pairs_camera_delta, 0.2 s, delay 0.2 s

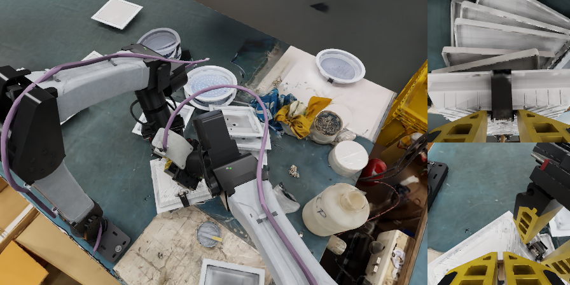R -99 50 586, -71 5 71, 36 -84 42, 4. L -103 26 644, 22 79 58, 96 -27 1, 24. Camera 689, 0 -45 -89

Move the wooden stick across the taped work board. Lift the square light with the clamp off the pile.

R: position x=+1 y=+3 z=+3 rotation rx=-0.6 ry=+0.2 rz=-0.2 grip=-4 | L: position x=+0 y=+0 z=+0 grip=-24
